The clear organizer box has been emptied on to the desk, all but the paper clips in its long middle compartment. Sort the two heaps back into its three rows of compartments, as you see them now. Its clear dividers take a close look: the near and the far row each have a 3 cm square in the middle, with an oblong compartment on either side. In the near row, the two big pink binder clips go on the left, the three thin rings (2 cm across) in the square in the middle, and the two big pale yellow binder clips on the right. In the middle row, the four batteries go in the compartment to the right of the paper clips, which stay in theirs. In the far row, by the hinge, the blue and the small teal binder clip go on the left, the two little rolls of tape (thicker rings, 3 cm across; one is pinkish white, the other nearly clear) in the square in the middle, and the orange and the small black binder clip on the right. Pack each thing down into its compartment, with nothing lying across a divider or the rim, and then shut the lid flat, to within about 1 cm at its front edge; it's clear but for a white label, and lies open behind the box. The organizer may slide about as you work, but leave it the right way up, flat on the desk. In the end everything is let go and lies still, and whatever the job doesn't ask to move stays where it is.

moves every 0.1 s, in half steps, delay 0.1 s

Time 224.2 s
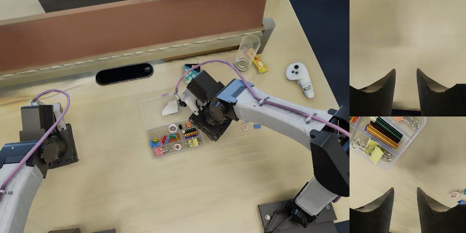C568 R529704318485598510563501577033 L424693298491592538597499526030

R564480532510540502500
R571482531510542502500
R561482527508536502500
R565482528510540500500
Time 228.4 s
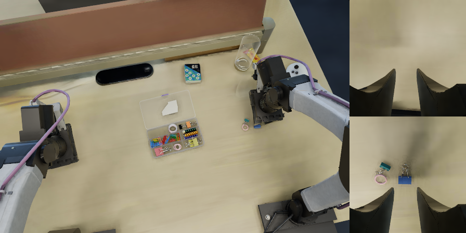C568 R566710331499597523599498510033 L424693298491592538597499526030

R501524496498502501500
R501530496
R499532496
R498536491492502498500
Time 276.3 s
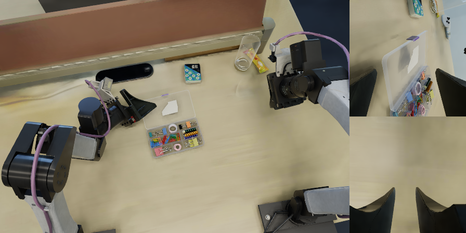C568 R574691339490591539597499526030 L478706343568526569550415484086

L513480532504492499500
L503472530504492499500
L500464527506492499500
L499456522510500500500
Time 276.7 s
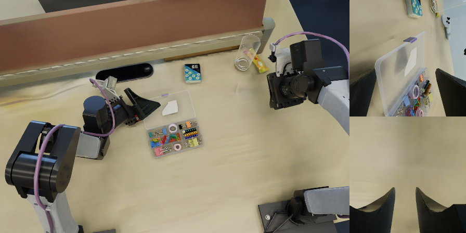C568 R574691339490591539597499526030 L480706344568527568550415485086

L502448519514508503500
L504440511521522507500
L507430504529534509500
L510422500535542510500
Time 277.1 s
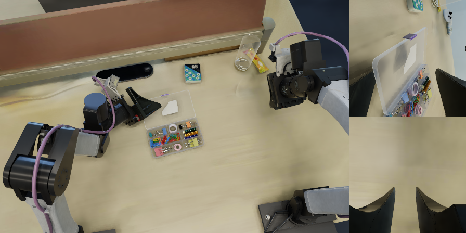C568 R574691339490591539597499526030 L481706342571531563551415484086

L508414502540546512500
L509414498542546514500
L511414496546548515500
L512414493548548515500
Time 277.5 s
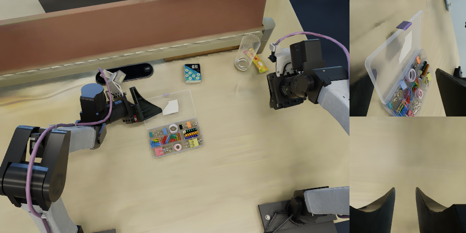C568 R574691339490591539597499526030 L483702338581533548550419470086

L512418493550548516500
L514418491549548518500
L516418492551548520500
L518416492548542522500
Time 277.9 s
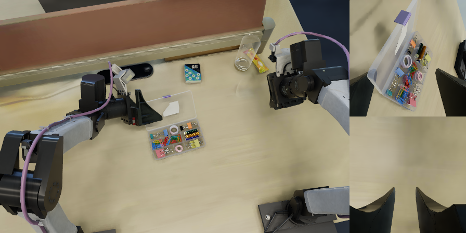C568 R574691339490591539597499526030 L484699332587539530549425455086

L527416492544538521500
L529418488545530517500
L528426486544520512500
L525438479540512512500
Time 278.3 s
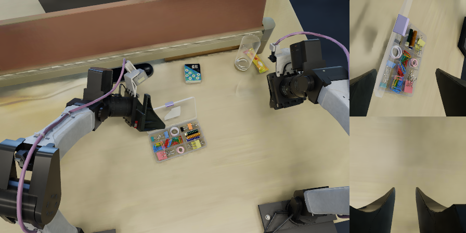C568 R574691339490591539597499526030 L488693326587546517546435439086

L522452466534508512500
L521476454525508516500
L522488452522506520500
L521498454522506522500
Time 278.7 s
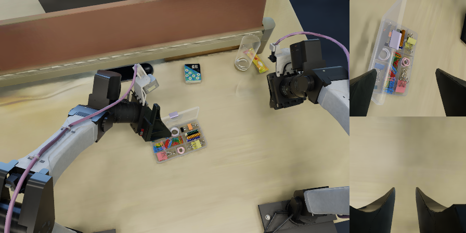C568 R574691339490591539597499526030 L493688319586549516544447428086

L519502453521506523500
L516510459519504525500
L515516462519504525500
L512522468519504523500
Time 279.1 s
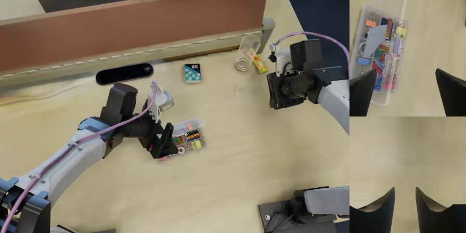C568 R574691339490591539597499526030 L498691309581558513545456422086

L509528471519504523500
L507528481518502521500
L507524489518502519500
L503510505518500512500
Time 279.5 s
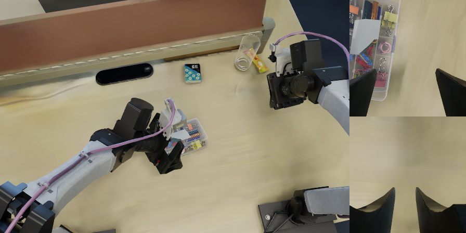C568 R574691339490591539597499526030 L500698301574567511545464418086

L501510506515498508500
L500514508514496503500
L499512504510496502500
L499512504506496501500
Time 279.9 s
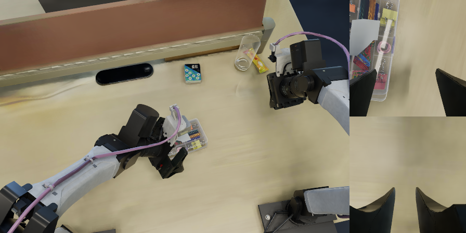C568 R574691339490591539597499526030 L501702299572569513545469416086

L501510506506496501500
L501510504
L501514504
L501516504
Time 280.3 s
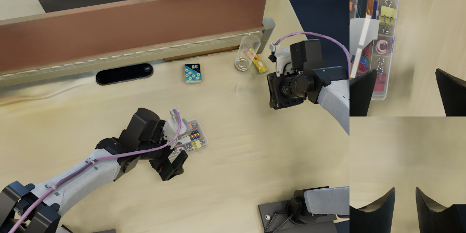C568 R574691339490591539597499526030 L501703299572568514545471416086

L499514506
L499512506
L501510506
L499510506
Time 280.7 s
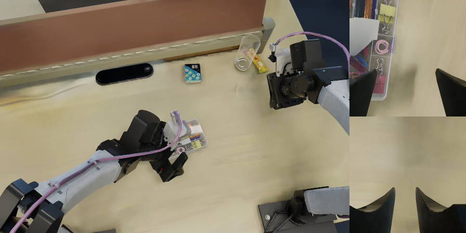C568 R574691339490591539597499526030 L501705299572568514544471415086

L497510503
L497508503
L497508503
L497508503
L497508503
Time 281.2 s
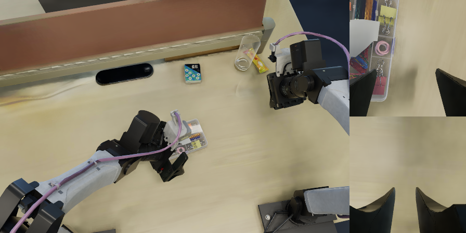C568 R574691339490591539597499526030 L501705299572568515544472415086

L497508503
L495508503
L496508501
L496508501
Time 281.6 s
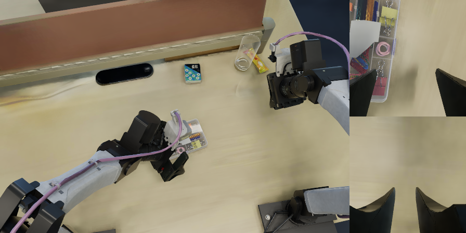C568 R574691339490591539597499526030 L502705299572568516545472415086

L496508499
L496506499
L496506499
L496504499
L496502499
L496496499
L496490499
L496480499
L496470501
L484450498
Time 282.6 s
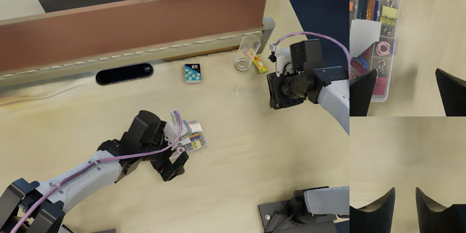C568 R574691339490591539597499526030 L501705299571569516546472416086

L476430498
L461412499508502494500
L453394509515504487500
L469394517523506483500
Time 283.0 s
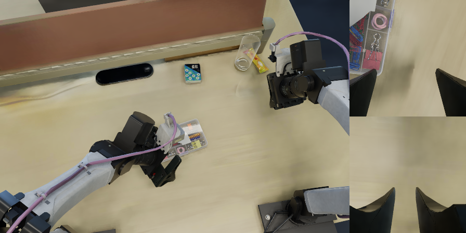C568 R574691339490591539597499526030 L492704293564576511552468421086

L493408519523510479500
L505424515519512480500
L503434513516512483500
L503432513516512483500
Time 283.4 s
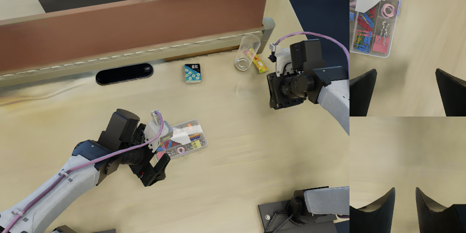C568 R574691339490591540597499526030 L487699293565575513552469420086

L505430514519510482500
L510430517521510482500
L515432516519510482500
L517440514516510483500
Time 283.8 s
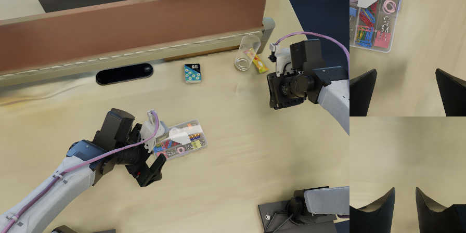C568 R574691339490591540597499526030 L485697293565575513551469420086

L517440516516510483500
L519440517516508483500
L518440519516508483500
L517446516516508485500
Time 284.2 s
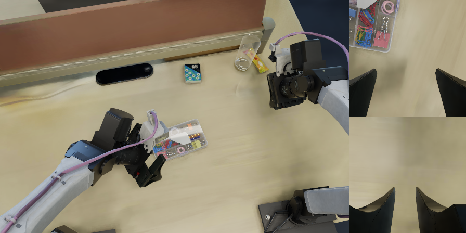C568 R574691339490591540597499526030 L485696293567573513550469419086

L512462511511506490500
L505482503505504495500
L501496502
hold
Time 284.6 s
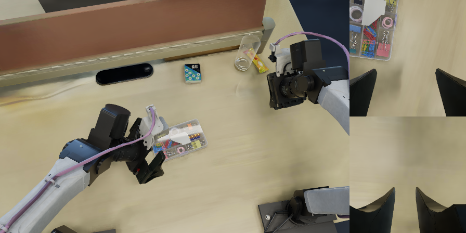C568 R574691339490591540597499526030 L487690295571568515545471416086

hold
hold
hold
hold
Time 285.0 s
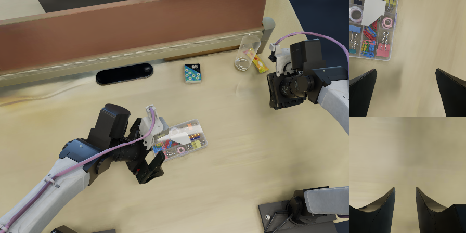C568 R574691339490591540597499526030 L487690295572568515545471415086

hold
hold
hold
hold
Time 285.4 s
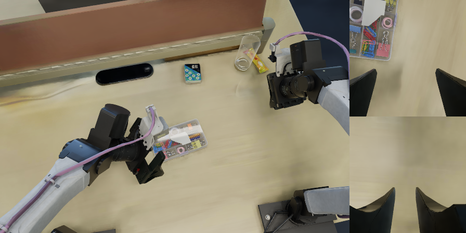C568 R574691339490591540597499526030 L487690295572568515545471415086

hold
hold
hold
hold
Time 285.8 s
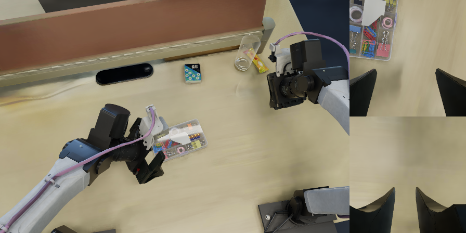C568 R574691339490591540597499526030 L487690295572568515545471415086

done
